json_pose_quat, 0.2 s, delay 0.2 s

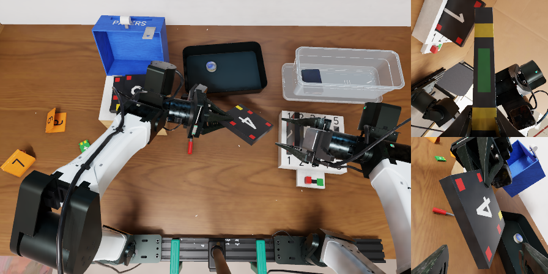R 265 -145 223, 34 91 -25, 86 -19 48, 54. L 302 -16 208, -5 -96 -27, 49 -26 83, 14. Camera 62 33 786, 32 0 -95, 1 -100 0
{"right": {"position": [0.265, -0.145, 0.223], "rotation": [0.208, -0.510, -0.603, -0.577], "gripper": 0.054}, "left": {"position": [0.302, -0.016, 0.208], "rotation": [0.577, 0.775, 0.187, -0.175], "gripper": 0.014}}

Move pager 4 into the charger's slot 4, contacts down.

{"right": {"rotation": [0.208, -0.511, -0.603, -0.576], "gripper": 0.055}, "left": {"position": [0.304, -0.016, 0.209], "rotation": [0.513, 0.700, 0.382, -0.318], "gripper": 0.000}}
